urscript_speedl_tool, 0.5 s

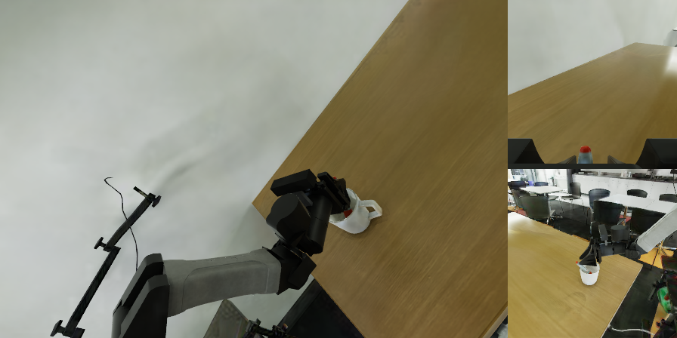R -146 427 418, 35 17 92, 93 1 -36, 36. Camera 547, -46 46 76, 71 71 0

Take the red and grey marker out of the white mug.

speedl(in_tool([-0.003, -0.001, 0.000, 0.00, -0.01, 0.00]), a=5)
rq_move(129)
